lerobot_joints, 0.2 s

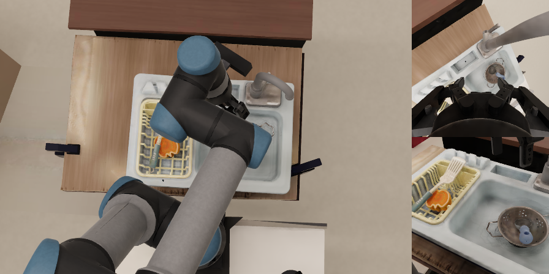R joints -204 -111 135 -112 -104 11, 301 -48 160, -13 -21 -97, -55 -80 24, 85. Camera 17 -17 1539, 15 0 -99, 6 -100 1
{"j1.pos": -203.5, "j2.pos": -111.3, "j3.pos": 135.3, "j4.pos": -112.2, "j5.pos": -103.6, "j6.pos": 10.9, "grip.pos": 100}

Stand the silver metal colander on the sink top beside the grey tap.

{"j1.pos": -203.4, "j2.pos": -109.4, "j3.pos": 143.6, "j4.pos": -121.6, "j5.pos": -109.2, "j6.pos": 7.9, "grip.pos": 100}
